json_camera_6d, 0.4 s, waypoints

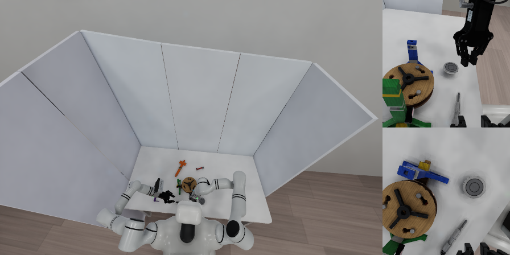R 2 549 1094, -20 65 74, 42 74 -53, 18. L -140 542 1108, 72 51 48, -1 69 -72, 30. Camera 1334, -2 -63 -77
{"right": {"position": [0.002, 0.549, 1.094], "rotation": [0.885, -0.204, 0.418, 0.420, 0.736, -0.531], "gripper": 0.018}, "left": {"position": [-0.140, 0.542, 1.108], "rotation": [0.697, -0.516, -0.499, -0.006, 0.691, -0.723], "gripper": 0.030}}

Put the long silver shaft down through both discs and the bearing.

{"right": {"position": [0.002, 0.549, 1.094], "rotation": [0.885, -0.204, 0.418, 0.420, 0.736, -0.531], "gripper": 0.019}, "left": {"position": [-0.148, 0.588, 1.158], "rotation": [0.591, -0.500, -0.633, -0.073, 0.749, -0.659], "gripper": 0.029}}
